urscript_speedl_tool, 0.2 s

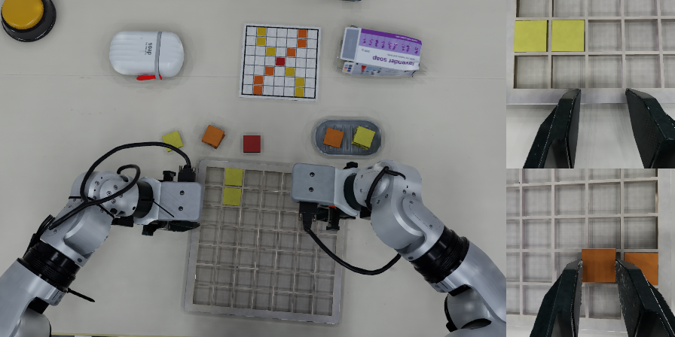R 67 839 103, -52 85 -4, 8 10 99, 25. L -102 846 94, 59 80 -6, -9 0 -100, 34. Camera 864, -2 98 18, 100 2 0

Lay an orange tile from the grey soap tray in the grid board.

speedl(in_tool([-0.006, 0.000, 0.011, 0.01, 0.00, 0.01]), a=5) # right
rq_move(212) # right
speedl(in_tool([0.000, 0.000, 0.000, 0.00, 0.00, 0.00]), a=5) # left
rq_move(150) # left
